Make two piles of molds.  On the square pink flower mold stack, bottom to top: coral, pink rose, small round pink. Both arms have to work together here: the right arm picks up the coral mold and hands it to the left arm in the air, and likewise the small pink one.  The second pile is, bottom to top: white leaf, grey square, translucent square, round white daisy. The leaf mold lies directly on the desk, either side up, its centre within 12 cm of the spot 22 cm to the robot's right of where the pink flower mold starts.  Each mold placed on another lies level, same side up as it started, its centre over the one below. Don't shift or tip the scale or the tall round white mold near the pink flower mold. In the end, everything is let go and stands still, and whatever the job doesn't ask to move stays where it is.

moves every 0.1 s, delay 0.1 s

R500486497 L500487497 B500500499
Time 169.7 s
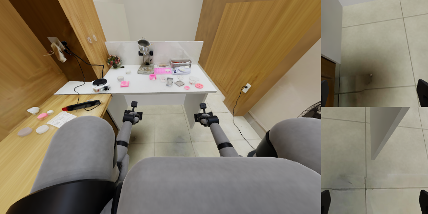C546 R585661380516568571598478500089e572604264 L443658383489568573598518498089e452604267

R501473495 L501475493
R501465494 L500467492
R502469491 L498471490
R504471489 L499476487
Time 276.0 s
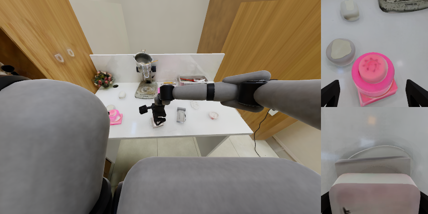C545 R495624343483598495479501598079e571541307 L424597337518550585598500480066e416508242

hold
hold
hold
R499500500501500500514
R500500500501501500512
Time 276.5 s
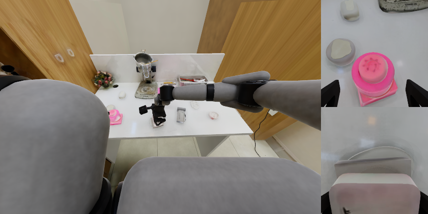C545 R494624343483598496479500598079e571541307 L424597337518550585598500480066e416508242

R500500500500501500511
hold
hold
hold
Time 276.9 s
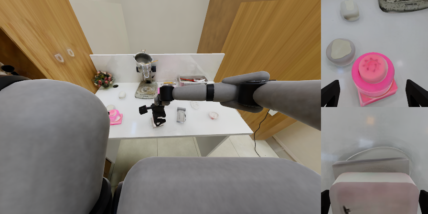C545 R494625343483598497479500598088e571541307 L424597337518550585598500480066e416508242

hold
R501495500
R502490500
R502487501
R503484503
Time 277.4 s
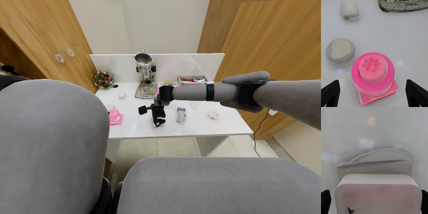C545 R493623342483598496479500598088e571540307 L424597337518550585598500480066e416508242

R509476504
R511469503
R522474507501503501500
R533485508501506502500
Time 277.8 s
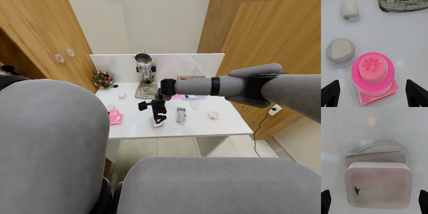C545 R495614343482598496479500598088e574536306 L424597337517550585598500480066e416508242

R541497509500509502500
R541500510501509503500
R537499507501507504500
R538499506501507504500
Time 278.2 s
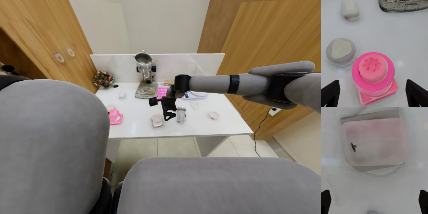C545 R509613345479598498489499599088e585533301 L424597337518550585598500480066e416508242

R539500508501508503500
R539500508501508503500
R538499507501508504500
R538499506501508504500
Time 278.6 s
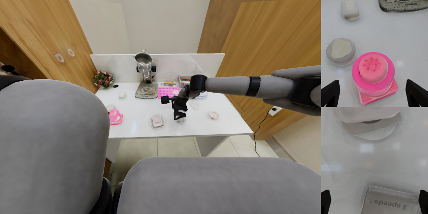C545 R525613347474596502500498600088e597531293 L424597337518550585598500480066e416508242

R539499507501508503500
R538500506501507503500
R537499507501507504500
R537499507501508504500
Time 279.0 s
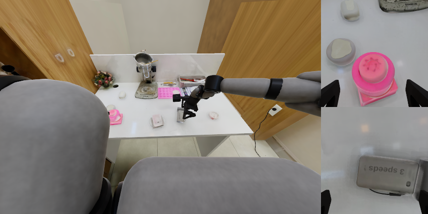C545 R539613349470595505509498600088e605529286 L424597337518550585598500480066e416508242

R539499507501508503500
R540499507501508503500
R541499507501508503500
R541500507501509503500
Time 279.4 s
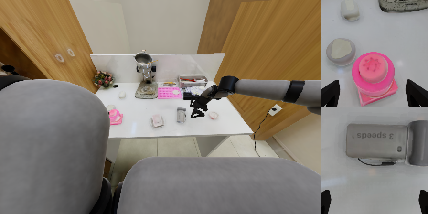C545 R553613351466594508519498598088e610527280 L424597337518550585598500480066e416508242

R540500506501508503500
R540499506501508503500
R541499506501508503500
R540499506501508503500
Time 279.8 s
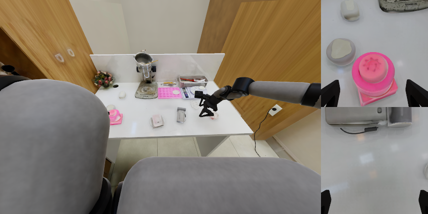C545 R565613353463592513528498596088e613526275 L424597337518550585598500480066e416508242

R540500505500508503500
R539500504500508504500
R538500504500507504500
R539500503499507503500
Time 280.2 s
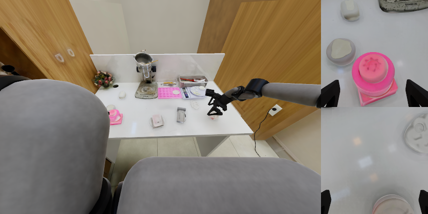C545 R580613356461590518538498593088e615525271 L424597337518550585598500480066e416508242

R525499501499505502500
R520501501500504502500
R519503502501504503500
R523504502500505503500
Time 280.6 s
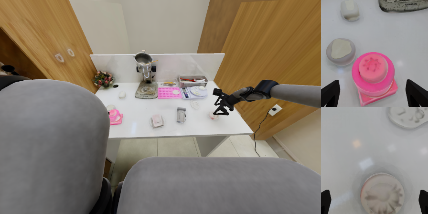C545 R590614358459589521545499590088e616525269 L424597337518550585598500480066e416508242

R516502500500503501500
R507505500
R502507501
R503509500
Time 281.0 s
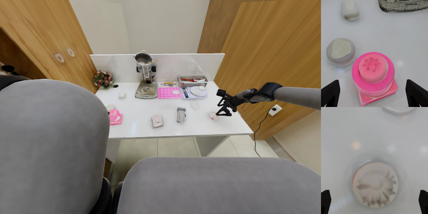C545 R595617357459589521547501588088e617527269 L424597337518550585598500480066e416508242

R502508501
R501506503
R501506504
R502506504
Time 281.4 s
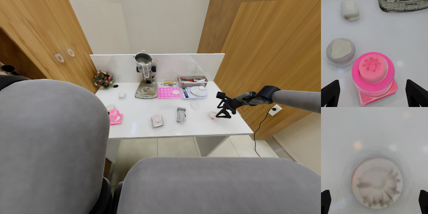C545 R595620356459589521547502588088e617528270 L424597337518550585598500480066e416508242

R501505503
R501502503
R501500503
R502498504
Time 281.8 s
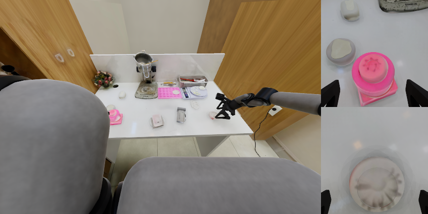C545 R595622356459589521547502588088e616530270 L424597337518550585598500480066e416508242

R502498503
R501498503
R501498502
R501499501
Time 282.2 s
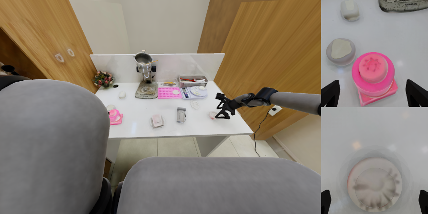C545 R595622357459589521547501588088e616530270 L424597337518550585598500480066e416508242

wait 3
R500506501
R498511501
R495514499
R494511498
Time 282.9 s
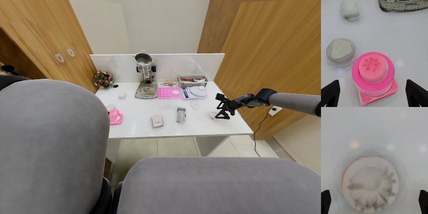C545 R596624358459589522548500588088e616531271 L424597337518550585598500480066e416508242

R496509499
R498508500
R496509500
R495508501
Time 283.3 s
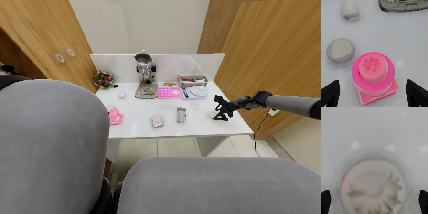C545 R595627358459589522548500588088e616533272 L424597337518550585598500480066e416508242

R496508501
R497505501
R498502500
hold
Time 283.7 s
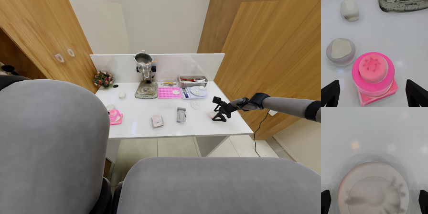C545 R594630358459589522547500588088e615535273 L424597337518550585598500480066e416508242

hold
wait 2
R499500500500500501460
R499500500500500500460
R500500499499500500460
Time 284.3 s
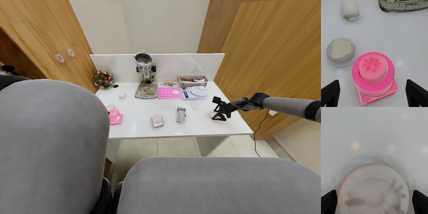C545 R594630358459588522547500588064e615535273 L424597337518550585598500480066e416508242

R500501499499500500460
R499500499499500500460
R500500500500500500460
R499491499
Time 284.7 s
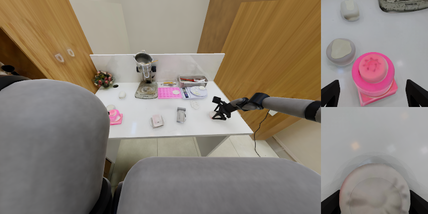C545 R594630358459588522547500588064e615535273 L424597337518550585598500480066e416508242

R498482499
R498469500
R502461501
R494466498500499500490
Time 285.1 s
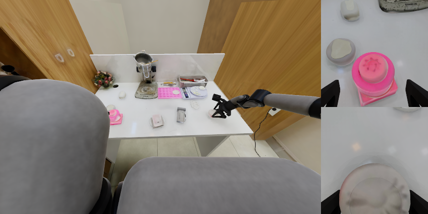C545 R592623358458588522547500588064e616532272 L424597337518550585598500480066e416508242

R481475495
R469488492499497500490
R467494494
R468495496501498500490
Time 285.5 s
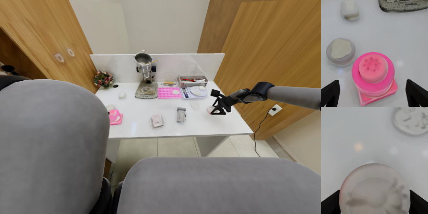C545 R584616356458589520545501589064e616526270 L424597337518550585598500480066e416508242

R463495496501497501490
R462495496501496500490
R463495496500497500490
R463495496500497500490
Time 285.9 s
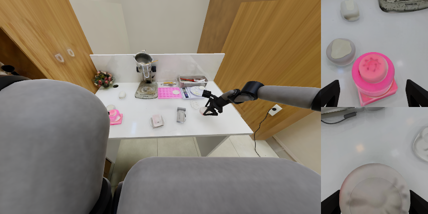C545 R570615354457589519542501591064e615527272 L424597337518550585598500480066e416508242

R463496496501497500490
R463496495501497500490
R463496494501497500490
R463496495501497500490
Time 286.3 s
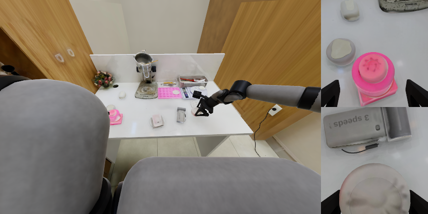C545 R557614352457589517538501592064e613528276 L424597337518550585598500480066e416508242

R462496495501496501490
R463496495500496501490
R463496494500497500490
R463496494501497500490
